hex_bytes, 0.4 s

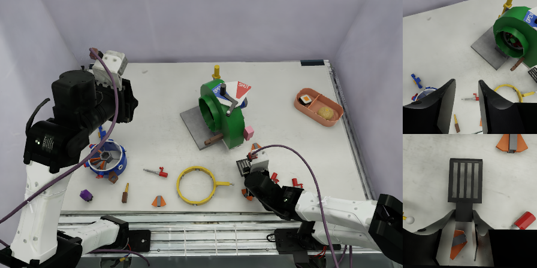R 150 929 367, -22 57 79, 96 -1 27, 21. L -196 558 431, 29 43 86, 95 0 -32, 31. Camera 971, -2 86 51, 100 2 0

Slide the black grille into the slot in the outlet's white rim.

8E282366495D75767AFFF8008008008008008009DD
